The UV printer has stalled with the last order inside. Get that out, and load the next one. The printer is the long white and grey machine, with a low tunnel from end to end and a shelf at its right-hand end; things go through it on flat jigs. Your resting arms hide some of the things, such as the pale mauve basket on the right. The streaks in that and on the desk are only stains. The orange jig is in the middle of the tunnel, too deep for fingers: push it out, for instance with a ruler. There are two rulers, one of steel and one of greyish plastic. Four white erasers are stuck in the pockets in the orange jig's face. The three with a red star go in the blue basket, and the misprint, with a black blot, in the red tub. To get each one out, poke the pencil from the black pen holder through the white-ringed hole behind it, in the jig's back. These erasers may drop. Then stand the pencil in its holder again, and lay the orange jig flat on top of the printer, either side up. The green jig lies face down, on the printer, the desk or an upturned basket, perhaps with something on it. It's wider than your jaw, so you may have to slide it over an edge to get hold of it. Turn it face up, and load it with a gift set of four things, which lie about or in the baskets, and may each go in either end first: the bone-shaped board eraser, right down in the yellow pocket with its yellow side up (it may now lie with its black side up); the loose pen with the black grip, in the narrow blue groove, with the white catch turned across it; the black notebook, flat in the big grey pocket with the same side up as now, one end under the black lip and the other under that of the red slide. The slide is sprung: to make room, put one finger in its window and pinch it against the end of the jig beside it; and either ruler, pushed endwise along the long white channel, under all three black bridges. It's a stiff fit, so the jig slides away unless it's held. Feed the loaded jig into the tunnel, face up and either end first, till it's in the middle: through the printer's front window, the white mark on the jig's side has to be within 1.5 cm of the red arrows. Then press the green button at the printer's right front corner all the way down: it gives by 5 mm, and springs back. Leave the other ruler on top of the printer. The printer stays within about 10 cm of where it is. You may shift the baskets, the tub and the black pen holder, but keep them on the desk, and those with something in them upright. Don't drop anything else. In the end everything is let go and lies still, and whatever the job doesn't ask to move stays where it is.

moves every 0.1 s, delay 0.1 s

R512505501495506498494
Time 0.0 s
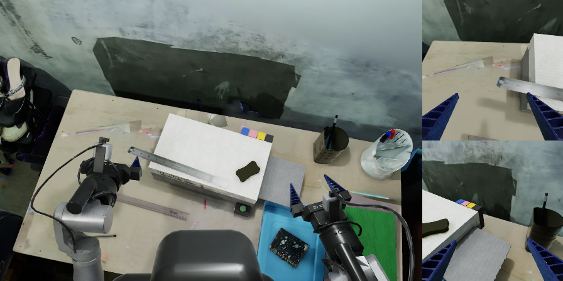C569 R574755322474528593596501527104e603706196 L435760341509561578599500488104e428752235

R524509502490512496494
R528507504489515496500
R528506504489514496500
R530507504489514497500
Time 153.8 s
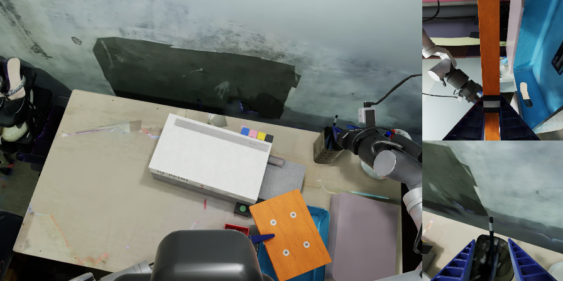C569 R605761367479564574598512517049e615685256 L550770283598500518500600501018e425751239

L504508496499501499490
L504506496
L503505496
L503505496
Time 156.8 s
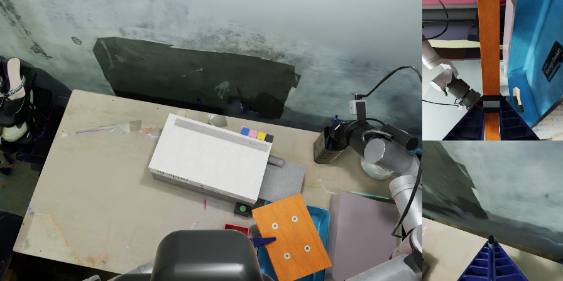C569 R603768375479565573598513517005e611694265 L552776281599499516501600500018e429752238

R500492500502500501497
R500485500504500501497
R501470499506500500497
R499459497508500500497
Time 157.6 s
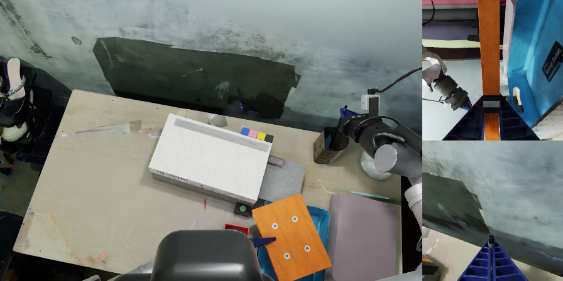C569 R602744375479553582598510518005e615681255 L552776281599499516501600500018e429752238

R497456496506500500497
R498455497506500500497
R498473498504500500497
R499492499
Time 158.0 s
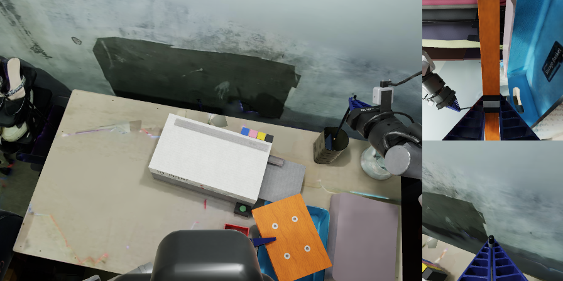C569 R602725374479545587598508519005e616671250 L552776281599499516501600500018e429752238

R499503498
hold
hold
hold
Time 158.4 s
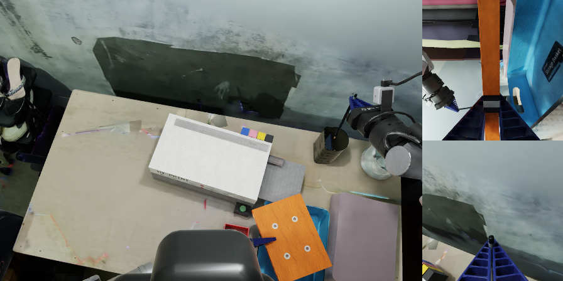C569 R601726373479545587598508519005e616669249 L552776281599499516501600500018e429752238

hold
R497499485498501497496
R493497471497501494497
R489495465496500493496
R488498464496499495497
R488497465497499495496
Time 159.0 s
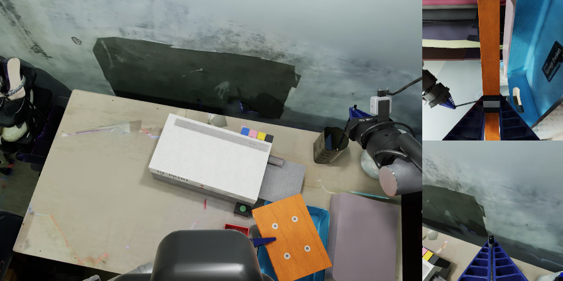C569 R599724363484550585598503517005e613657244 L552776281599499516501600500018e429752238

R491499469497500496497
R489498469498499497497
R489499465499498498496
R490499464498498498496
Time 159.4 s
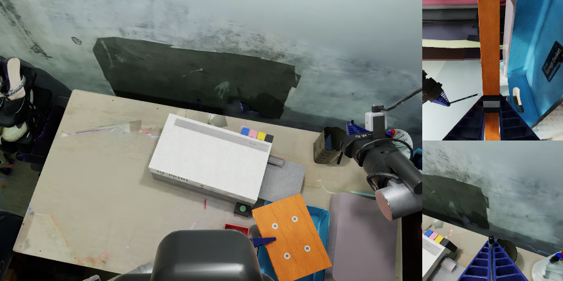C569 R595722350485553584598498518005e604640239 L552776281599499516501600500018e429752238

R490497466499498499497
R489494467501497500496
R490495464501497502496
R494496478
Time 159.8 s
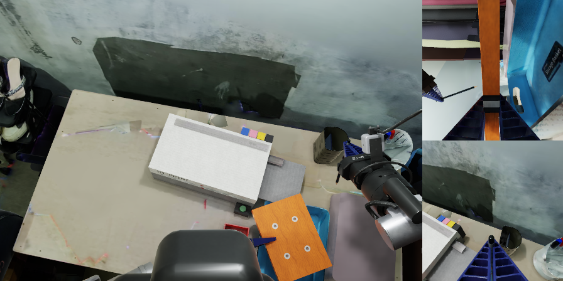C569 R590720336483553583598498522005e597632232 L552776281599499516501600500018e429752238

R494497478501497502496
R490494471502495503496
R490495465502496503497
R494497478501498502497
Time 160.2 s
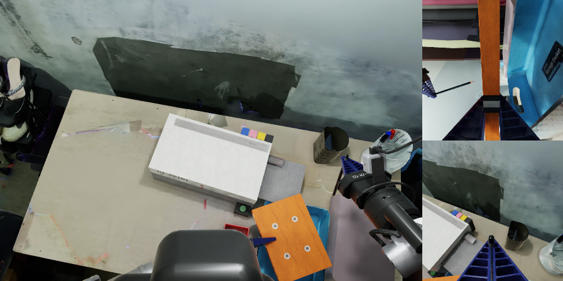C569 R586718323476550583596501528005e592628225 L552776281599499516501600500018e429752238

R494497478502496503497
R491494471504494504496
R492496465503494505497
R495498478501496503496
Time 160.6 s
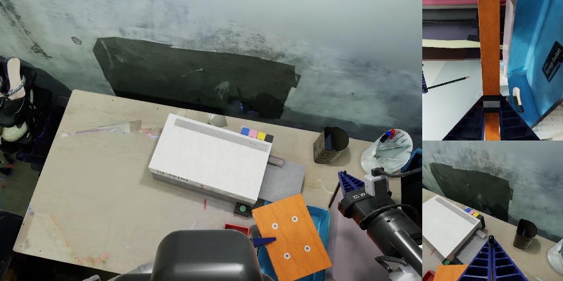C569 R582716314468545583594503535005e588625222 L552776281599499516501600500018e429752238

R496499478502495502497
R491497470504492503496
R492498465504491504496
R492499465505488504496
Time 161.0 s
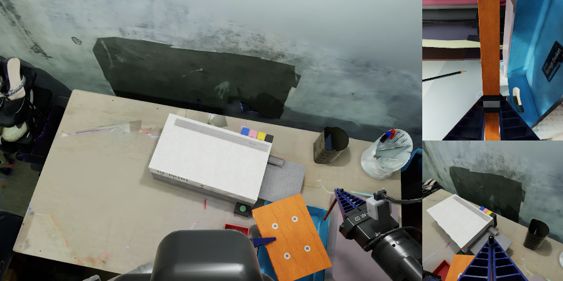C569 R577714301455539581589506546005e588626221 L552776281599499516501600500018e429752238

R493501465505486504497
R496502476503491503496
R497503479504490502497e515510509
R493504475507485502496e521515511
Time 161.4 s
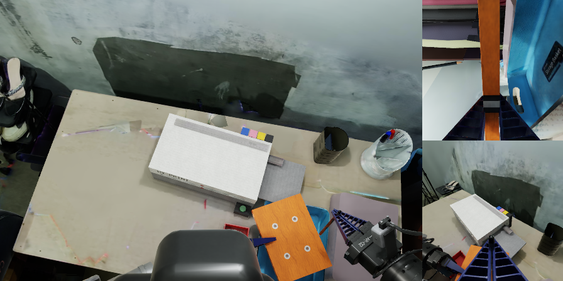C569 R574714291442532575580506559005e592629221 L552776281599499516501600500018e429752238

R495507472507483502496
R496506475506484502496
R498504485504490501496
R499509492502495501496
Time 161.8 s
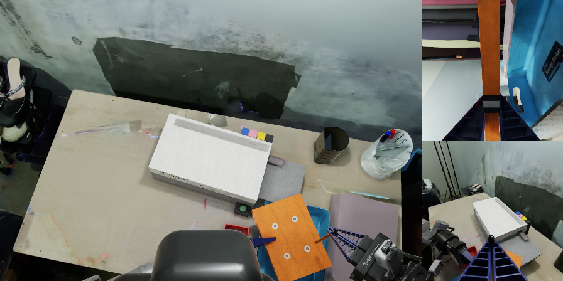C569 R571716281426523563565502576005e600636224 L552776281599499516501600500018e429752238

R499514493502496501496
R499514494502496501496
R499511495501497501496
R499508496501497500496e506507511
